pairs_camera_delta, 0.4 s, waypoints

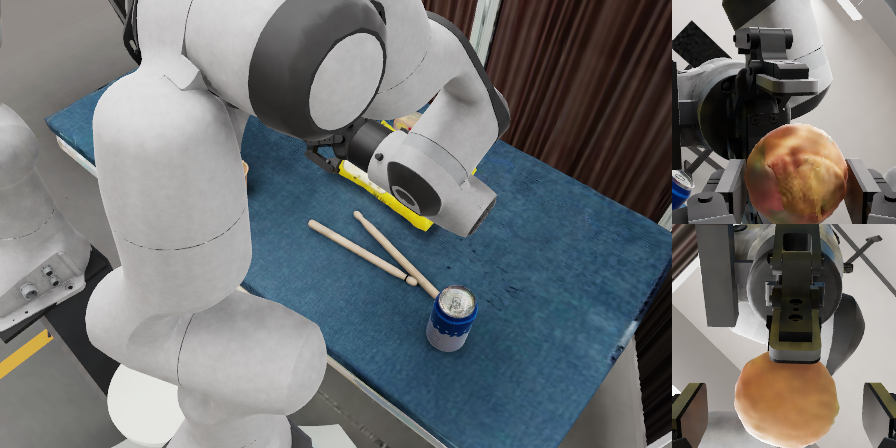R -40 -185 957, -74 -54 41, -47 84 26, 70. L -57 -195 972, 57 49 -66, -67 -18 -72, 44. Camera 889, 0 -62 -78

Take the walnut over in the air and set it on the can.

R: position x=-6 y=-3 z=+8 rotation rx=-1.8 ry=-0.9 rz=-0.7 grip=+1 | L: position x=+0 y=+1 z=+0 rotation rx=-0.4 ry=+0.1 rz=+0.0 grip=-40
